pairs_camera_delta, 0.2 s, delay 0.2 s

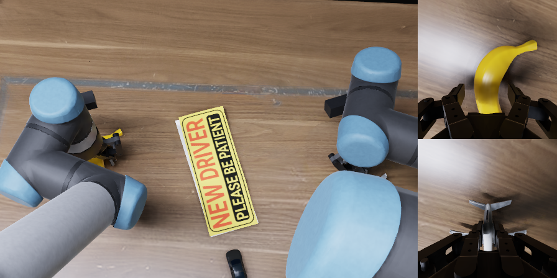R 301 71 1043, 11 66 74, 95 -29 12, 14. L -235 51 1056, 0 39 92, 96 -27 11, 62. Camera 1025, 0 -38 -92

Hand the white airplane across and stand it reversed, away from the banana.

R: position x=-1 y=+3 z=+4 rotation rx=+0.3 ry=+0.0 rz=+0.0 grip=+22 | L: position x=+1 y=+1 z=+3 rotation rx=+0.0 ry=+0.2 rz=+0.4 grip=-40
